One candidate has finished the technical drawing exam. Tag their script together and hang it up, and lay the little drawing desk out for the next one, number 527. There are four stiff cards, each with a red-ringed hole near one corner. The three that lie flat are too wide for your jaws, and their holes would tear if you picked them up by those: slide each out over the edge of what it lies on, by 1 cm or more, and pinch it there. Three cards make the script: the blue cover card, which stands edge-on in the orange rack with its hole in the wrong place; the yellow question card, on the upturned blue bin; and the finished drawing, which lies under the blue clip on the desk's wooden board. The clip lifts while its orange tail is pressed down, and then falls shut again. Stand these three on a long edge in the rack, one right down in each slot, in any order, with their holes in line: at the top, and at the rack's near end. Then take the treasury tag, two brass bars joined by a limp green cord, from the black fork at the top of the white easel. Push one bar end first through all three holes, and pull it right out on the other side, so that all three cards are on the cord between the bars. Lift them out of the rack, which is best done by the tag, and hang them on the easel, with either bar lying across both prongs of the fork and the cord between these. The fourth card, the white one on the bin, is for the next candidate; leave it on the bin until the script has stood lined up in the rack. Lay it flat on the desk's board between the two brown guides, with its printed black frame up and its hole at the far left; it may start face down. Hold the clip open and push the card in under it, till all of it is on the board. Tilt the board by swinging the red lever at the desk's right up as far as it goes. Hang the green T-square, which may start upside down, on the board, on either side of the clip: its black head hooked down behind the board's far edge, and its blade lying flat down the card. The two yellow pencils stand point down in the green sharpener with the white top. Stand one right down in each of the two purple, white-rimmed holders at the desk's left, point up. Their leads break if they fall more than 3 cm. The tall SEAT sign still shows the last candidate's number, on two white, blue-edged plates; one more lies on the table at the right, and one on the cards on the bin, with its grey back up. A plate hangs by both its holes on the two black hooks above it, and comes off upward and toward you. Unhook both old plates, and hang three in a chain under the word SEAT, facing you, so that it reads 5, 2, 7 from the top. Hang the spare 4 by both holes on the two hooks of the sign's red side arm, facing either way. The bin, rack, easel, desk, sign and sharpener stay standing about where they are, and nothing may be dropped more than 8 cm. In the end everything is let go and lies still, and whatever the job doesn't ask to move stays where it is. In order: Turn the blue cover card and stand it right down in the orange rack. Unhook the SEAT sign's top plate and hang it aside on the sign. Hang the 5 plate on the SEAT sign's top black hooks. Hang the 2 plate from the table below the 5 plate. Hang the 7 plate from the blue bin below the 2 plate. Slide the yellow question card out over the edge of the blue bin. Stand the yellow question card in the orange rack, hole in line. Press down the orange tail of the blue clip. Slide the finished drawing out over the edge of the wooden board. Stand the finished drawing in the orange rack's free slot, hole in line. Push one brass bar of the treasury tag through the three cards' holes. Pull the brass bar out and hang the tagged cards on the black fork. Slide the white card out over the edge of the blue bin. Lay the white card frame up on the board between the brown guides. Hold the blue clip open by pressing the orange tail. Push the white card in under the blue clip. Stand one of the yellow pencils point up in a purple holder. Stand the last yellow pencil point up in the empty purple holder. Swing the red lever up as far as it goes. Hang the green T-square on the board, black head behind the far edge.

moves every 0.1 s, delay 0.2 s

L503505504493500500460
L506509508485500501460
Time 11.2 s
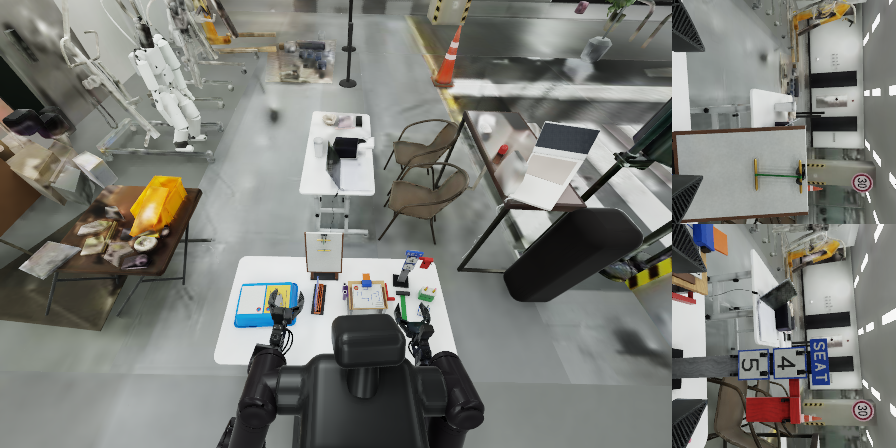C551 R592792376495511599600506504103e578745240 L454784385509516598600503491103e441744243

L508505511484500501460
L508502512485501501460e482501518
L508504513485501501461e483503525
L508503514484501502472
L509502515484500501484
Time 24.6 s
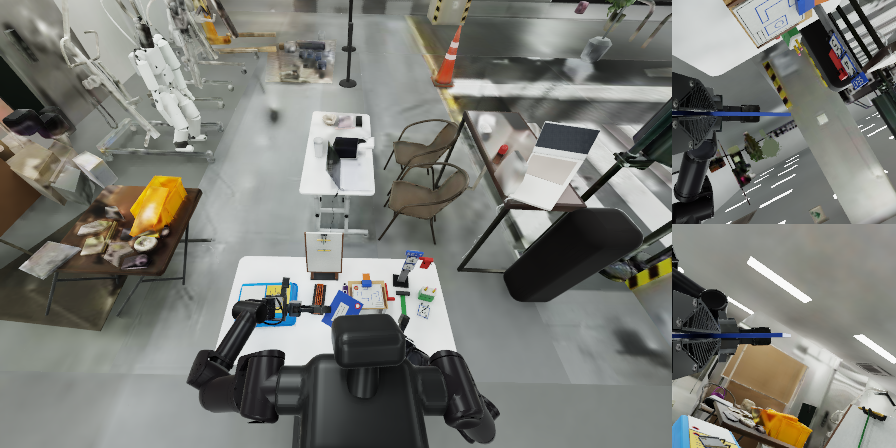C551 R525777347413471541494587549004e610743259 L502772353600508500507413451004e413733282

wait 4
L500500500500500500520
L500500500500500500520
L500500500500500500517
L500500500500500500508
hold
hold
hold
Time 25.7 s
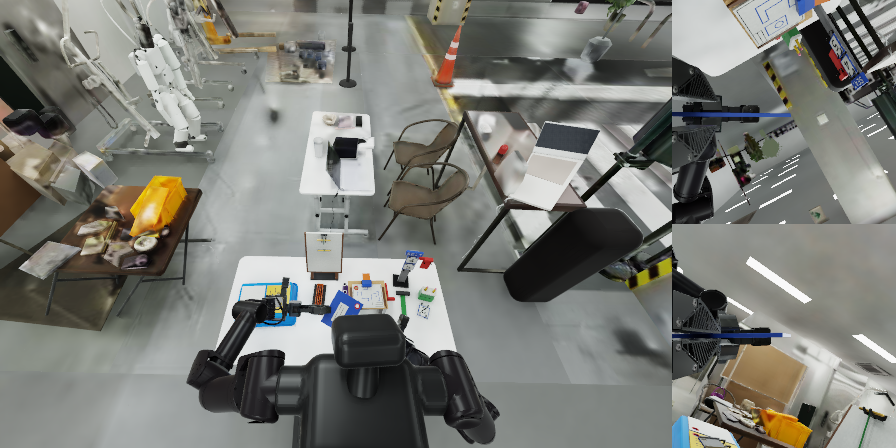C551 R525777347413471541494587549004e610743259 L502772353600508500507413451023e413733282

hold
L485499498500499501500
L471498496501497501500
L469499497501496502500
R496507507497500492497 L477501490500491504500
R491514514494501485497 L481501485500486507500
R491512516494501484497 L481504478499484508500
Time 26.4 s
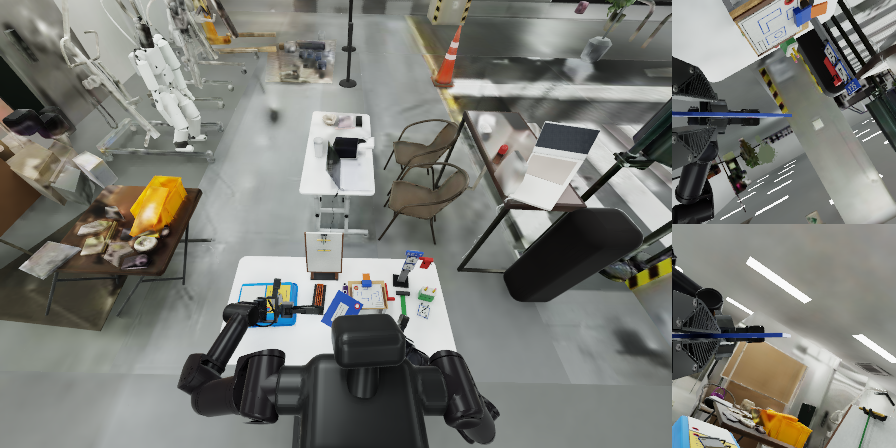C551 R524778347413473541496588548004e610743259 L493771353599510506511414450024e408729276

R490512515494500484497 L482504476500484507500
R490512517494500484497 L485504476500484507500
R490510519494501485497 L487505477499484507500
R494503512517499483497 L490505479499484507500
R498496505540495480497 L493505482499483507500
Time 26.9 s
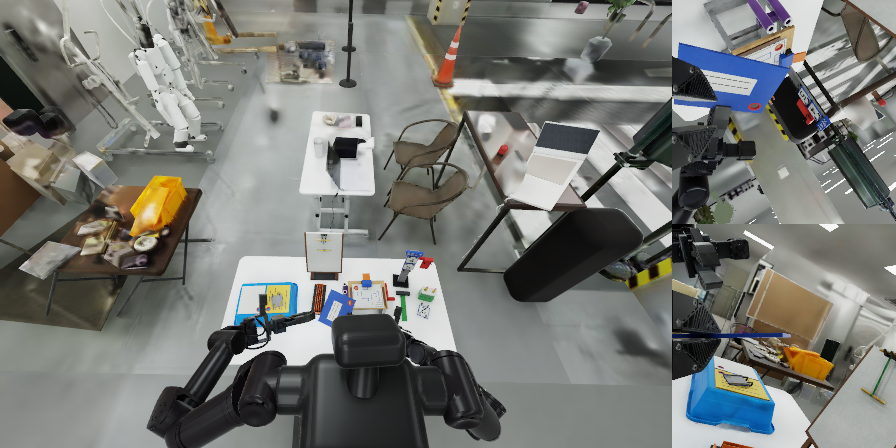C551 R519788356411510544526591533004e614741261 L483771346590523537539420455024e404719250

R498497499547494479497 L499506486500483507500
R498499497547494480497 L503506489500483507500
R498500497546494480497 L510507495500483506500
R499500499546494480497 L516507498501483506500
R500499502547494480497 L522508500501484505500
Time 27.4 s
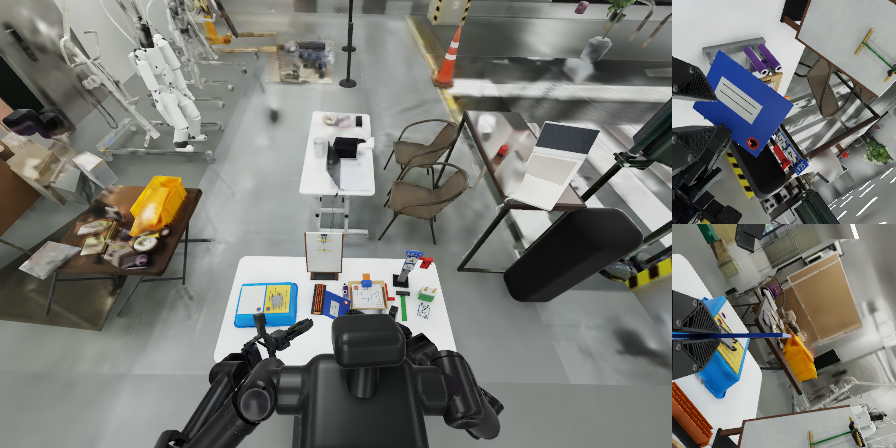C551 R519788357411512544545531583004e613741262 L482774342573534560560427468024e413715229

R500499503547495480497 L524508502501484505500
R500498504547495480497 L516503502511498517500
R501497505547495480497 L509498500520512529500
R502496506547495480497 L503498500523518535500
R502495506548494480497 L504501497523519535500
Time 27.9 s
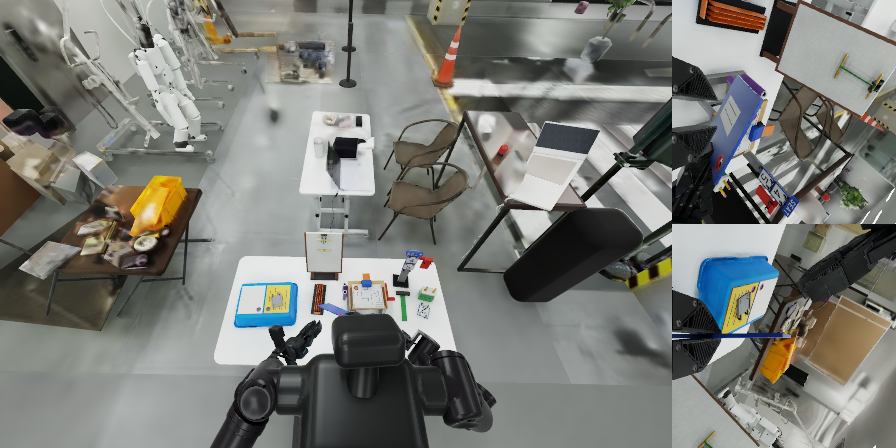C551 R518789355411512544529441575004e611743267 L489778342552539576580448471024e426718219

R497500511525496482497e499501498 L502502498523519536500
R493507518502500483497e494503497 L502502498522519536500
R493502511497501492497 L502501499523519536500
R496496502 L502501499523519536500
L502502499522519536500
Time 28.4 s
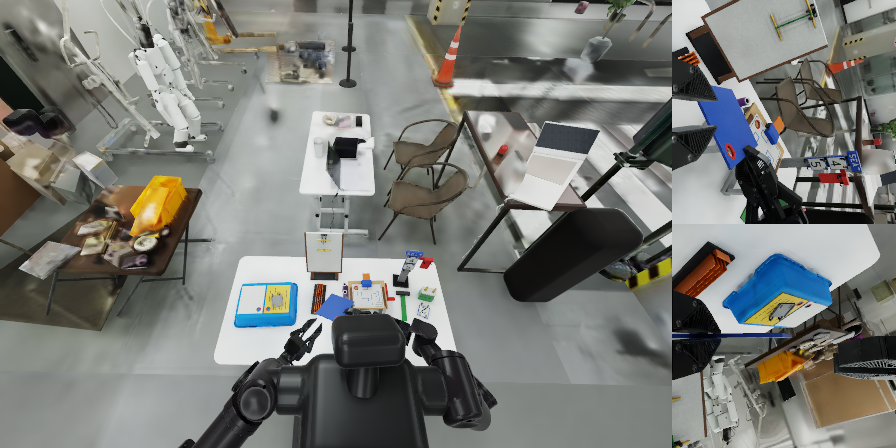C551 R517792360413524544497410543004e611743269 L489778342552539576574525437024e415715226

L501501499523519536500
L502499499523519536500e485494514
L502500499523519536500e489495512
L509504502513504524500
L516509503503490511500
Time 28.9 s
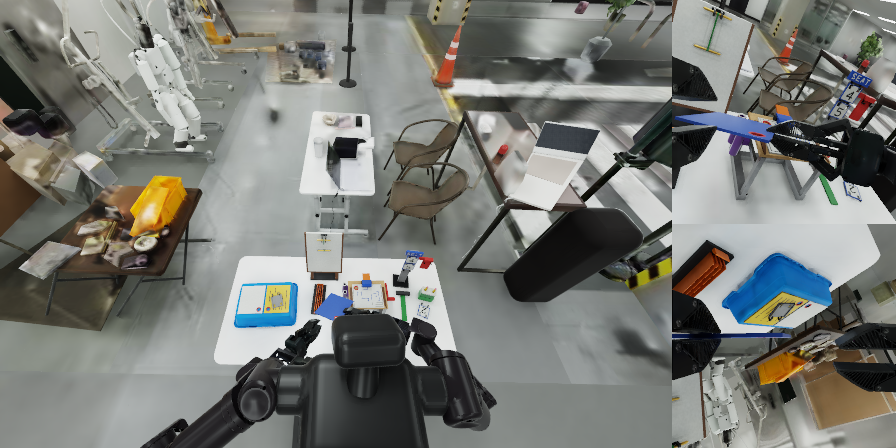C551 R517791360413524544496410543004e610743269 L489778342553539576514584448024e407712235

L517503501500490501500
L514502503500491501500
L510506504500490505500
L515506502500490503500
L509504502500494501500
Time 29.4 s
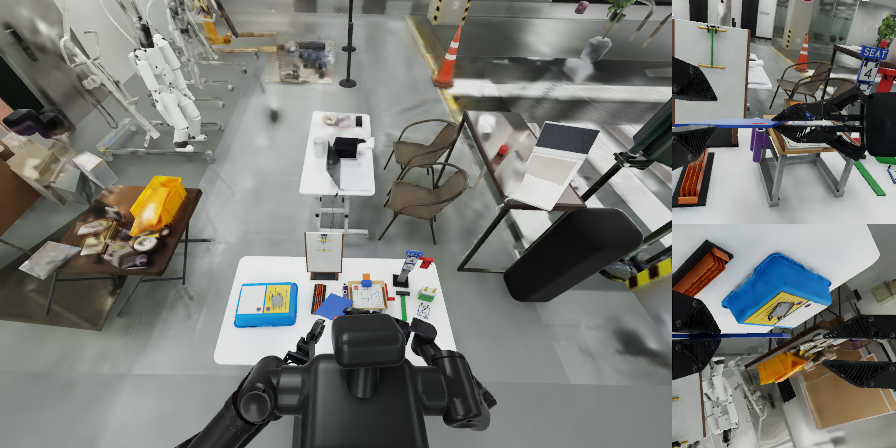C551 R517791360413524543497410543004e610743269 L494780343536541583501589455024e418721229

L507504501500495500500
L505505502500495502500
L508506500499494502500
L507504501500494502500
L508504501500495502500
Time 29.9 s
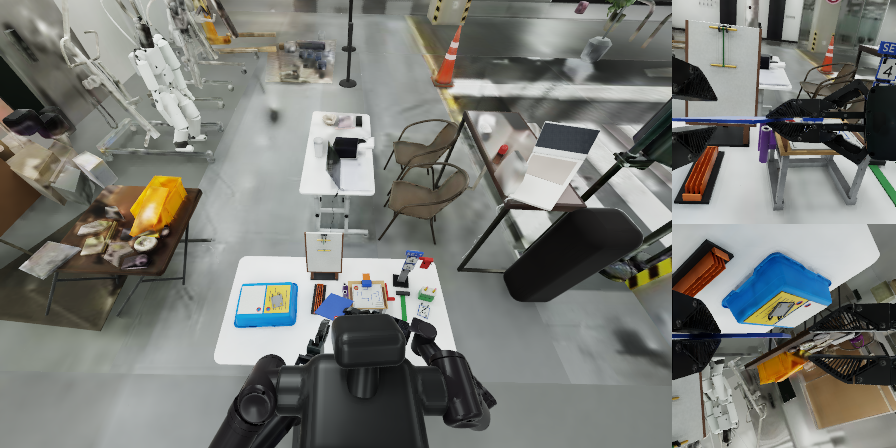C551 R517791360413524543497410543004e610743269 L498782344524542588503590456024e433728224

L507505501500495502500
L504504501500497501500
L502502500
hold
hold
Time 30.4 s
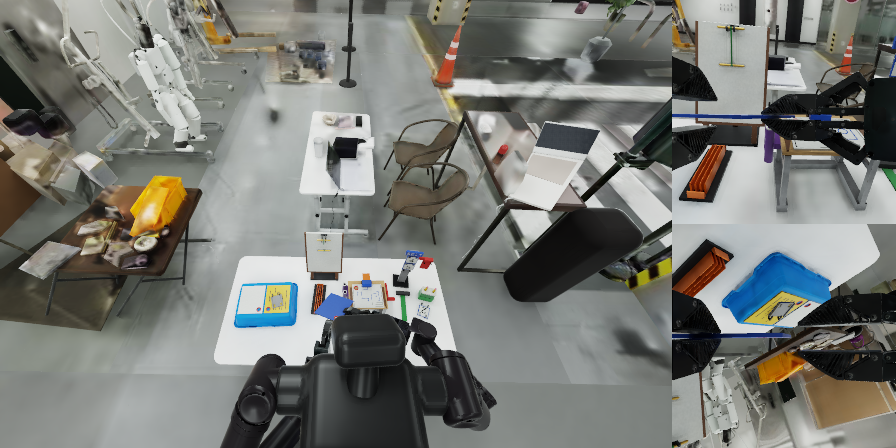C551 R517791360413524543497410543004e610743269 L501784344518542589504590457024e441731222

L500504506
L500507511
L500507512
L500506510499499501500
L501506508
L501504508e498507510
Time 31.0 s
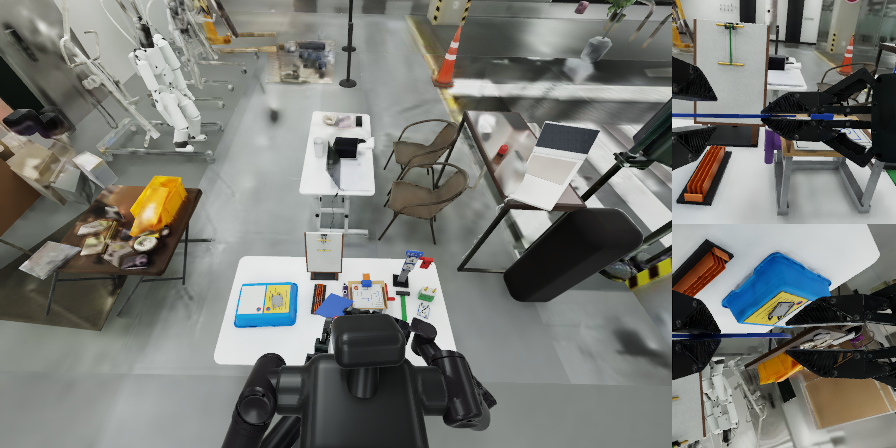C551 R517791360413524543497410543004e610743269 L501786347517542589503590457024e442733224

L501504507e495507511
L501504507
L501504504
L500503502
L500502502
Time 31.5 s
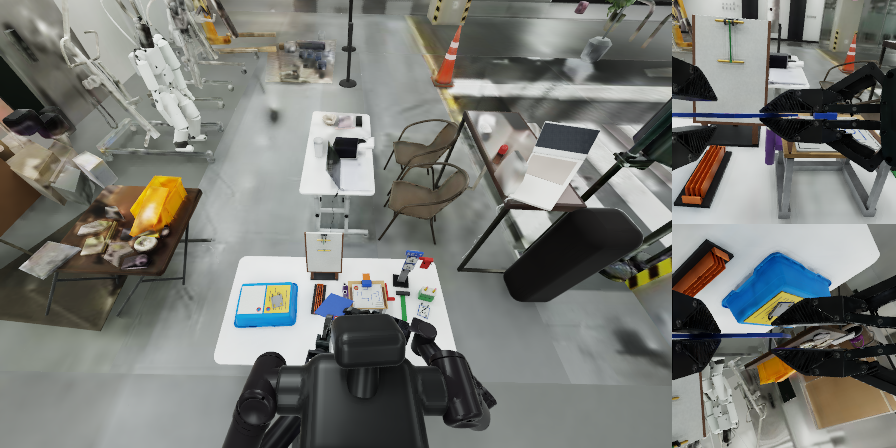C551 R517791360413524543497410543004e610743269 L501787351516543589503590456024e443736228

L501502502500500500476
L501502501500500500476
L500501500500500500483
hold
hold
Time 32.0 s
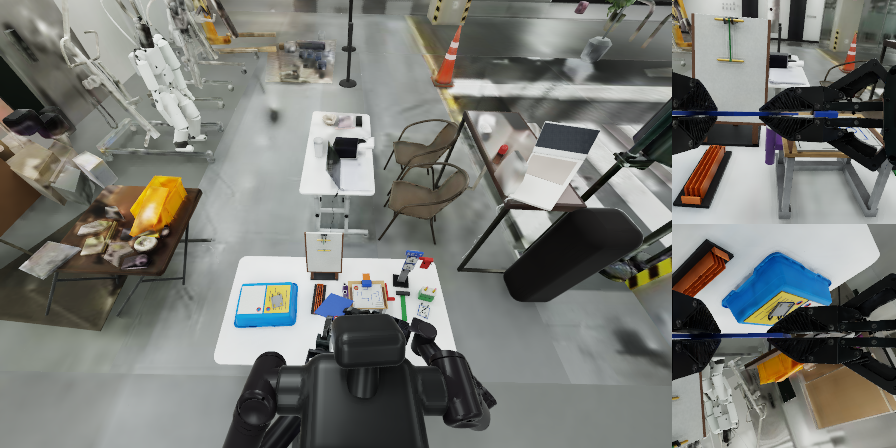C551 R517791360413524544497410543004e610743269 L501788351516543589503590456004e443737228

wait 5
R500500500500500500521
R500500500500500500521
R500501500500500500518
R500501500500500500507
hold
hold
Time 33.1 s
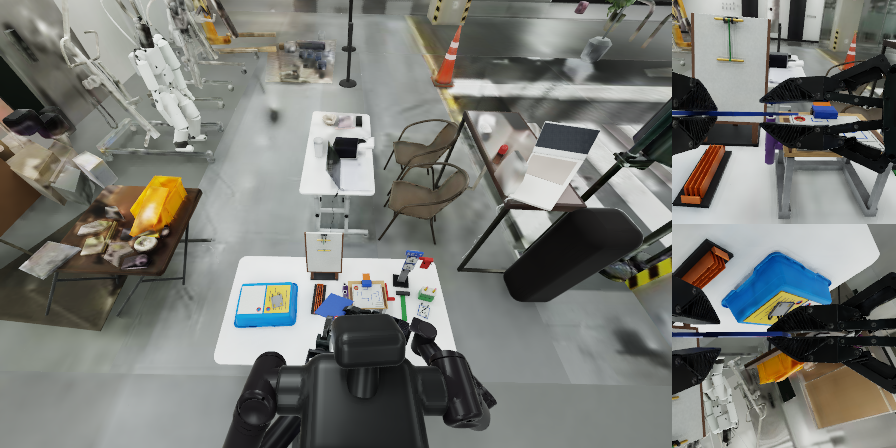C551 R517791360413524543497410543022e611743269 L502788351516543589503590456004e443737228

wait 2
R513496494
R526493488
R526496488
R512500493486504505540 L494509510500497496496
R503500497472508512540 L489518521500494492496
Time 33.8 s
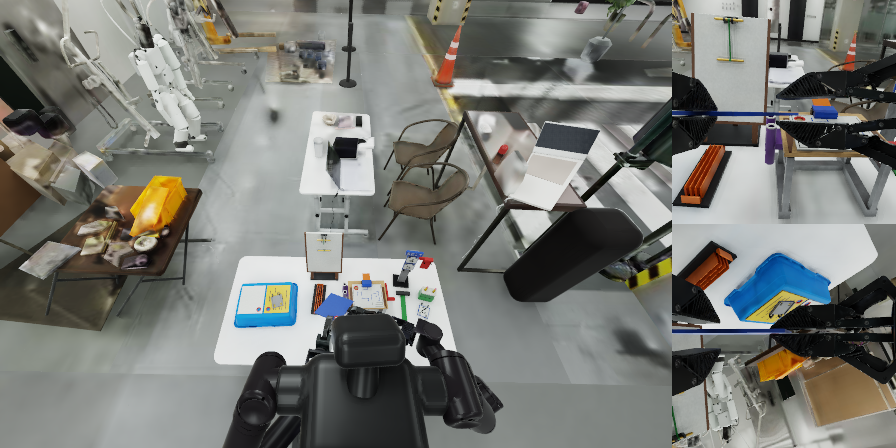C551 R524789357413524544496410543023e613742266 L502788351516543589503590456004e443737229

R500503498470508513540 L486520526501494492496e501513520
R499504496465509516530 L492509516499489478496e504507509
R499503497457512520519 L496502507497483464496
R498503495454512521511 L499497502496481459496
R497502494455512521500 L497499500495481459496
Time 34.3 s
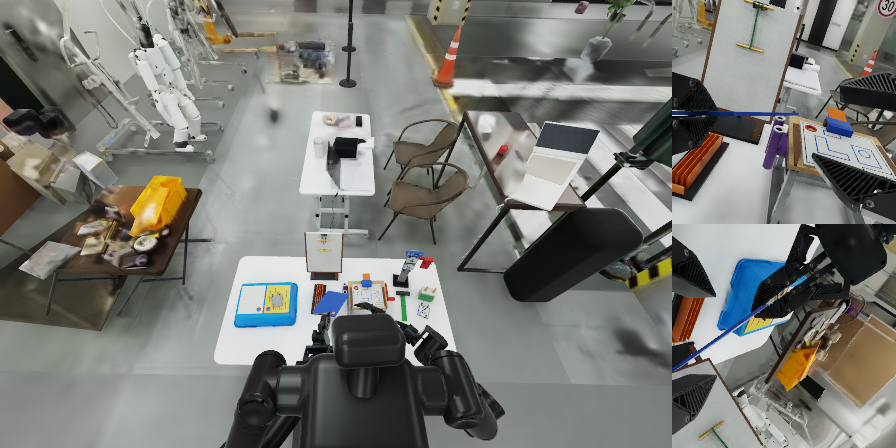C551 R525788358414524544525445580073e613741261 L498795359515541590534583456004e445740233

R512496499474512512500 L496498500496483465496e506498495
R526491502492511502500 L496499500496486472496e499499499
R536491505497512498500 L500499501497489475496
R523496501497507499500 L500497502499492484496
R522496501498507499500e503493484 L493509508499494491496e491506512
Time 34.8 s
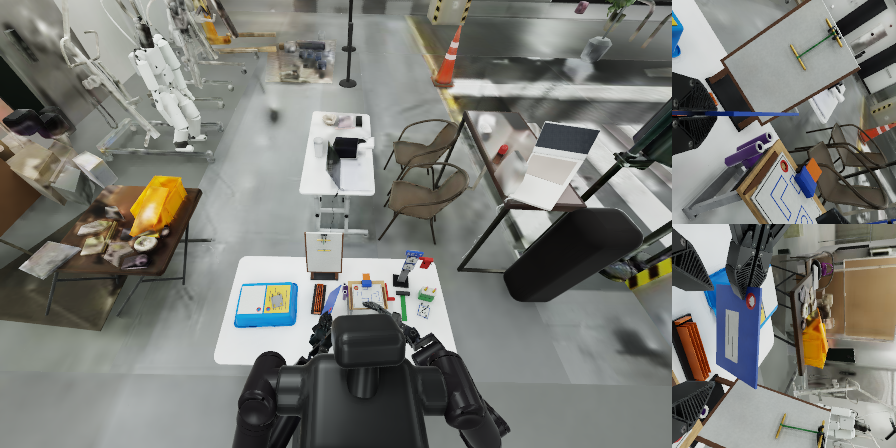C551 R532786359418525551552495585080e612740251 L498795359515541590587539468004e450739229

R529493505497510499500e503491481 L489517518501495491496e484512523
R536490506497512499500 L487519526502496492496
R522494501498507499500 L492512517501497496496
R522496502498508499500 L492512517501496495496e492509521
R529494507497511499500 L490516521502495491496e490511527
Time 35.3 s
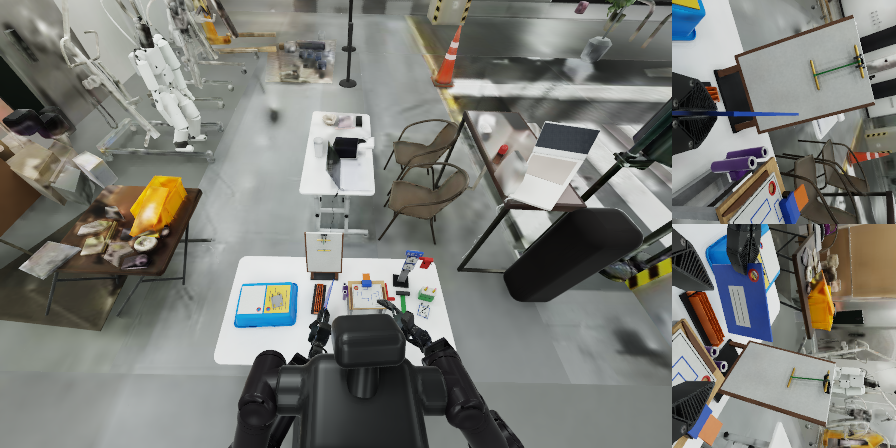C551 R545782362428529563565497576080e615735243 L494801365513539591595521477004e449742235

R535492509497512499500 L487520526502495492496
R521495504499507500500 L492511517501496496496
R519497508499508500500 L493511517501496495496e496507521
R525497516498511500500 L491516520502495492496e495509527
R529495519498512499500 L488520524502496492496
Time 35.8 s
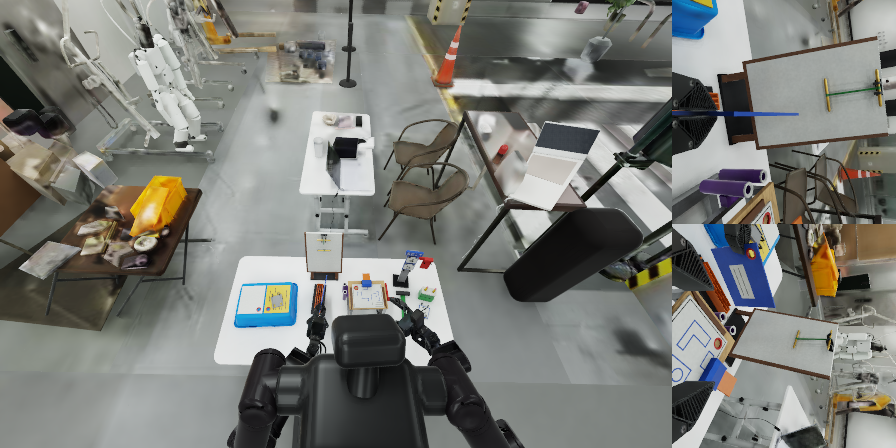C551 R558779365439532573576498565080e616732238 L490808374510537592599509486004e449747245

R527496523499512500500 L494518516501497495496
R525497526500512500500 L498517508
R525498529500513500500 L501518504e497504518
R515497518500508501500 L501511503e491502516
R514497519500507501500 L502503503
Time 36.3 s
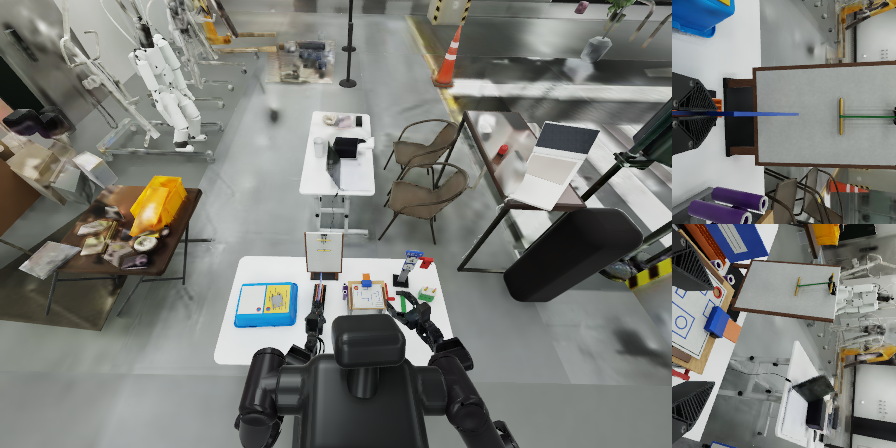C551 R574778377459534584590498545080e613734240 L486819380507535593600500493004e450750255

R520499524499510500500 L502498502
R524497530500513500500 L502499500
R514497520500508501500 Le491499506
R514498519500507501500 Le489499507
R520499525500510500500 L502499501
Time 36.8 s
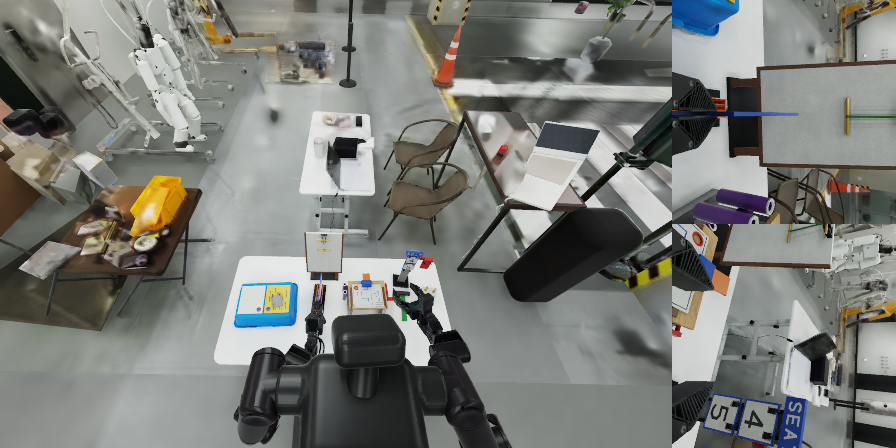C551 R582778386471535589595499531080e609739244 L486820381507535593600500492004e448750258

R523497530500513500500
R514496520500508501500
R512497520501507501500
R518501525500510501500 Le491499506
R519500529500511501500 Le491499507
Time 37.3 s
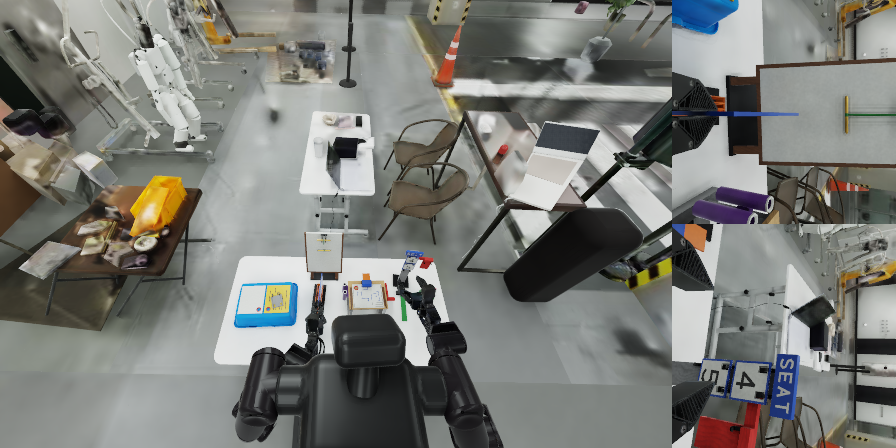C551 R592777397486535593599499515080e605743252 L486819381508535594600501491004e446750260

R511498521500508500500
R505500518500506500500
R503503517501506501500
R502504516501505501500e498502516
R501503513500504501500e502501514
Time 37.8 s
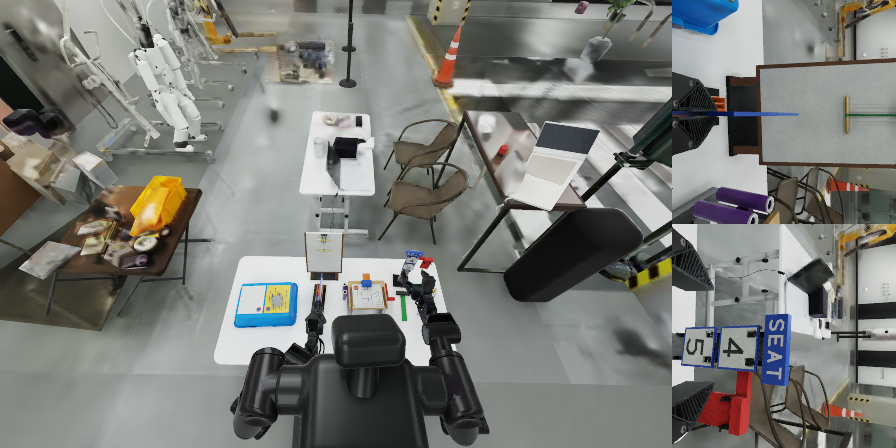C551 R599778407501535594600499500080e601747260 L486819381508535594600501491004e444750261

R501502511500503500500
R501501509500503500500 Le494499505
R500502508500503500500 Le493499505
R500502508
R500502507500502500500e505498509
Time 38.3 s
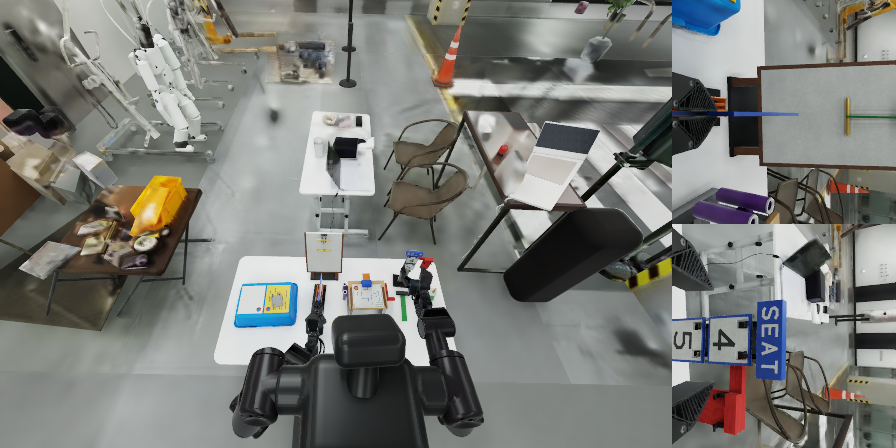C551 R601780413508534594600499492080e600748267 L486819381508535593600501492004e443750262

R501501507500503500500e507498508
R500501504
R499500502
hold
hold
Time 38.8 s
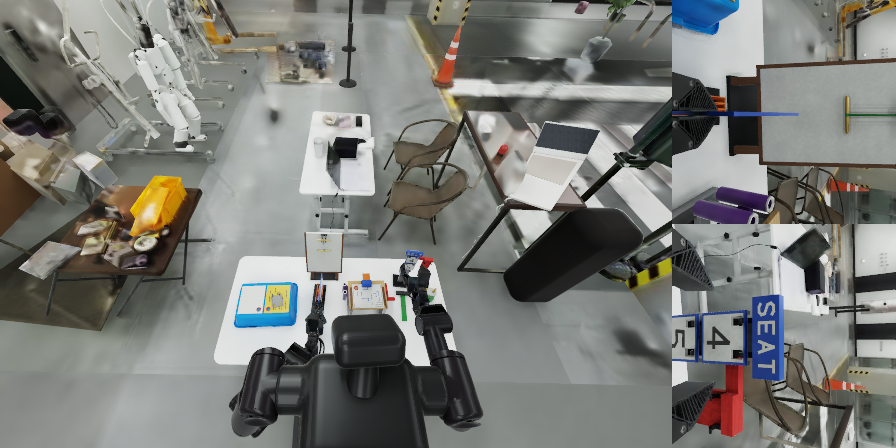C551 R601780415511535593599500489080e600748269 L486819381508535593600501492004e443750263

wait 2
L499504500500500499496
L498509501
L499511501
L500509501
L502509501
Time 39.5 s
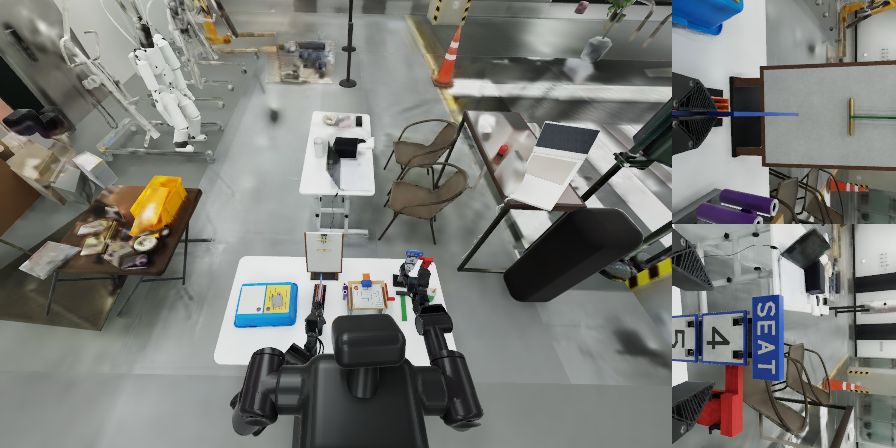C551 R601780415511535593599500489080e601748270 L485822381508535593600500492004e444750264

L502510500500499501496
L501508500
L501506500500500502496e500501509
L501506501e499500510
L501507501500501502496
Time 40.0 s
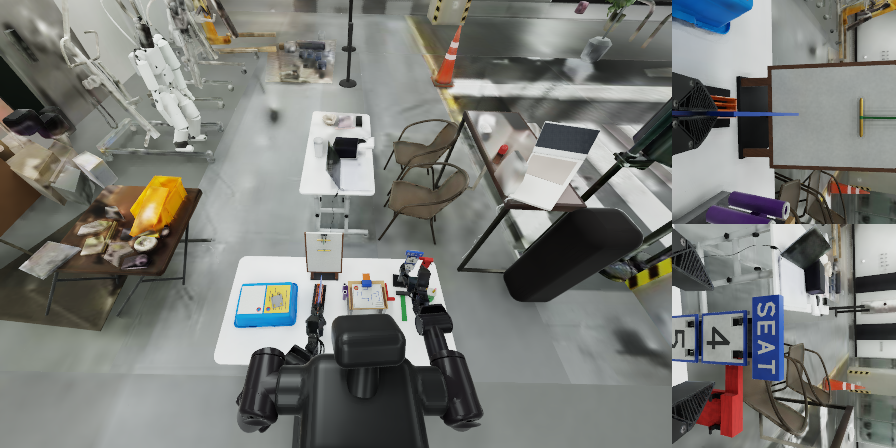C551 R601780415511535593599500489080e601748270 L486826381507534594600501493004e447751266

L501506501
L501505500500500502496
L501504500
L500503500
hold
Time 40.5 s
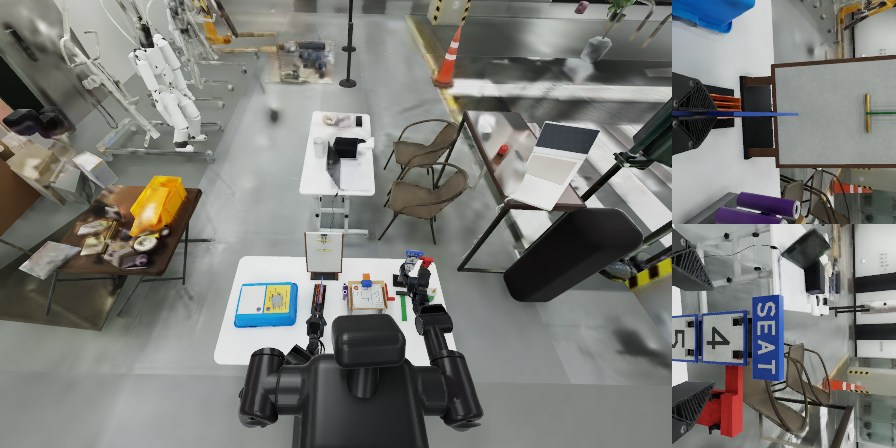C551 R601780415511535593599500489080e601748270 L486828381506534594600504492004e448751269

Le496499504
Le496499504
hold
hold
hold
